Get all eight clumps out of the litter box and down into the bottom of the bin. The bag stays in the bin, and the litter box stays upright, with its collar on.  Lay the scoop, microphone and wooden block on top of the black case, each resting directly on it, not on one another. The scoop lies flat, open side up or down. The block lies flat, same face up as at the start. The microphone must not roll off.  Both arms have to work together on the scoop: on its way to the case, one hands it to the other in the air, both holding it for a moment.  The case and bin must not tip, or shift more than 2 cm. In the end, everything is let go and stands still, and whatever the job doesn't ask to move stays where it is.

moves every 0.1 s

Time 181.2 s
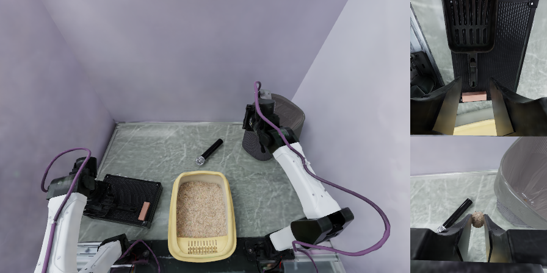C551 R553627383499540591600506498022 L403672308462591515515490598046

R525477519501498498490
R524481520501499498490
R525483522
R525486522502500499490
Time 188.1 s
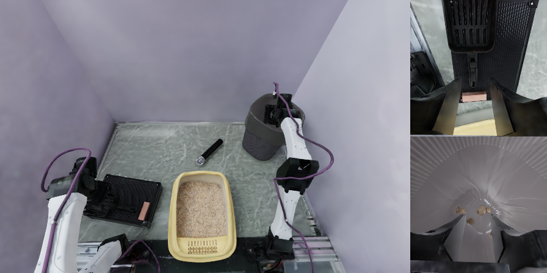C551 R595665417509567574599500488043 L403672308462591515515490598046

R496433502520500498500
R496414501525500497500
R497424500522500498500
R495423499522499498500
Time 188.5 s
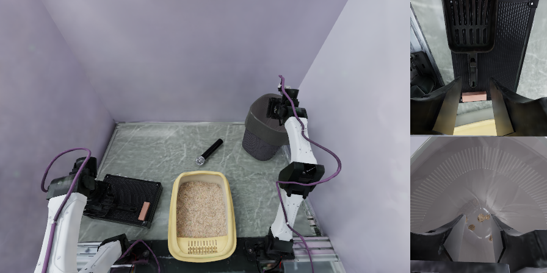C551 R595649417511554584599500488043 L403672308462591515515490598046

R492429498521498498500
R482438491519494498500
R472439483519491497500
R462450474515487497500
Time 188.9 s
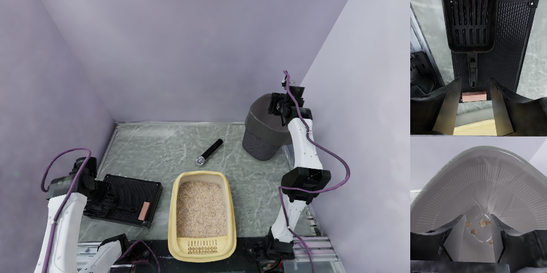C551 R592638414508544589600500491043 L403672308462591515515490598046

R455458471513485497500
R456469473510485498500
R458480473507485498500
R459487473506484498500
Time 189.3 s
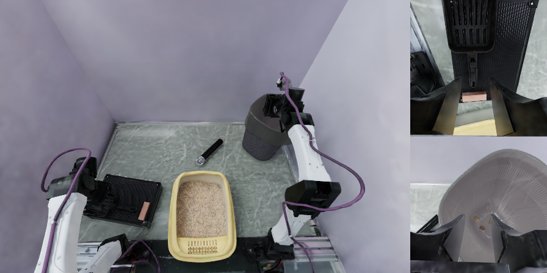C551 R581632405496540592600499505043 L403672308462591515515490598046

R459490472505484498500
R457488470505484498500
R456484470506484498500
R457484469506484498500
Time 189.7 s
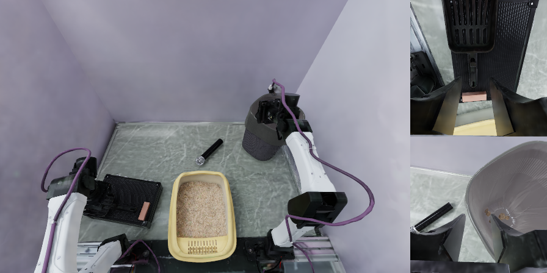C551 R569633396483541590598498520043 L403672308462591515515490598046

R458489469505484498500
R458493468504483498500
R459497470504484498500
R459501470503483498507
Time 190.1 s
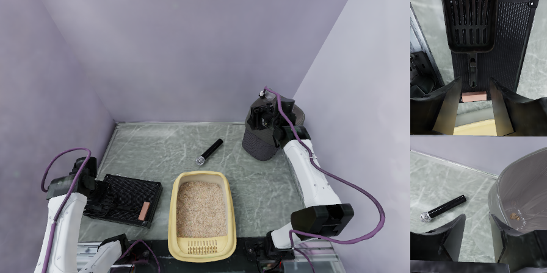C551 R558633387470541586594496534044 L403672308462591515515490598046

R460504469503484498507
R462505470504484498505
R462508470504484499500
R463508471504484499500
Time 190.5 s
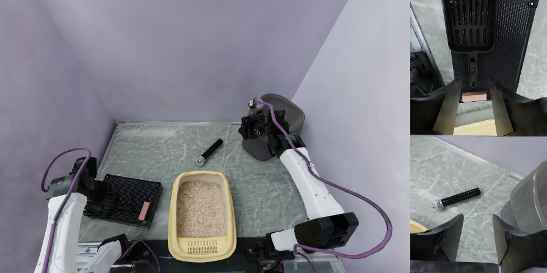C551 R547638378459543580588495548049 L403672308462591515515490598046

R463508472504484499500
R462509472504484499500
R462511471504484499500
R463511471504484500500
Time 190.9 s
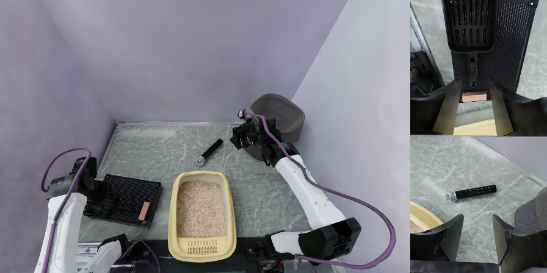C551 R537644369448545573579494560049 L403672308462591515515490598046

R463511471504484500500
R463510471504484500500
R463510471504484500500
R463511471504484500500
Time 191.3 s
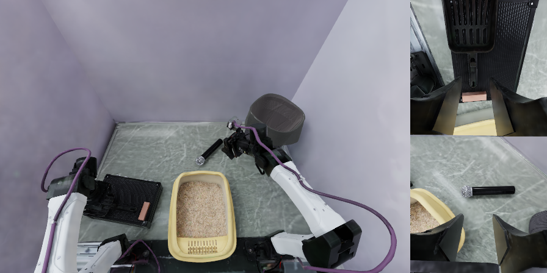C551 R526650361438547564569494572049 L403672308462591515515490598046

R464512471504484500500
R465513471503485500500
R465513471503485500500
R464513470503485501500
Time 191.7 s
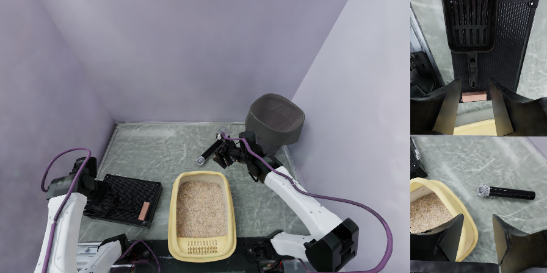C551 R516656352431548553558493581049 L403672308462591515515490598046

R465512470503485501500
R465512470503485501500
R465512470503485501500
R465513471503485501500
